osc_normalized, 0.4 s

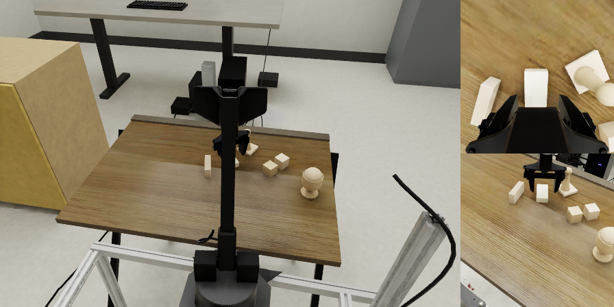R 373 54 39, 3 1 -100, 57 -82 1, 48. Camera -283 -53 562, 77 13 -62, 17 -99 0

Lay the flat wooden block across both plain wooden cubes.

[0.005, -0.001, -0.092, -0.002, 0.004, 0.000, -0.84]
